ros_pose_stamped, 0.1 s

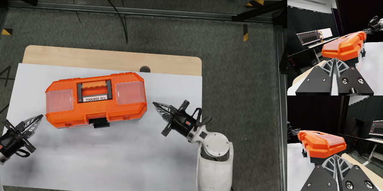R 400 -36 143, 52 84 -12, 85 -51 10, 0. L 317 372 144, 77 -63 -11, -63 -73 -27, 0. Camera 155 -14 1053, 29 3 -96, 9 -100 0
right_pose: {position: {x: 0.3997, y: -0.0357, z: 0.1427}, orientation: {x: -0.633, y: -0.397, z: -0.596, w: 0.293}}
right_gripper: {position: 0.0000}
left_pose: {position: {x: 0.3169, y: 0.3722, z: 0.1442}, orientation: {x: 0.660, y: -0.344, z: 0.654, w: 0.135}}
left_gripper: {position: 0.0000}

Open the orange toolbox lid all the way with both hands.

right_pose: {position: {x: 0.4013, y: -0.0283, z: 0.1428}, orientation: {x: -0.633, y: -0.396, z: -0.597, w: 0.293}}
left_pose: {position: {x: 0.3208, y: 0.3692, z: 0.1432}, orientation: {x: 0.661, y: -0.345, z: 0.653, w: 0.135}}
